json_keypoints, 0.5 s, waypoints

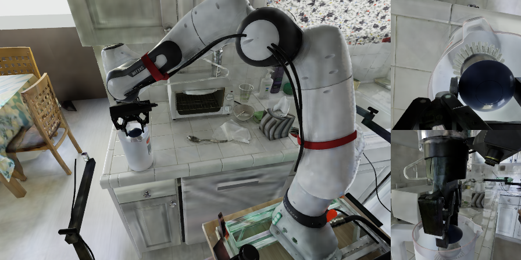R 480 453 385, -1 -1 -100, -2 100 -1, 58. Camera -216 437 925, 73 -26 -63, -34 -94 0
{"arm": {"points": [481.8, 454.4, 504.9, 480.7, 413.9, 385.4, 479.3, 492.1, 384.5]}}

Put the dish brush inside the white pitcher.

{"arm": {"points": [484.9, 458.5, 491.1, 485.1, 412.0, 371.1, 484.2, 505.2, 371.2]}}
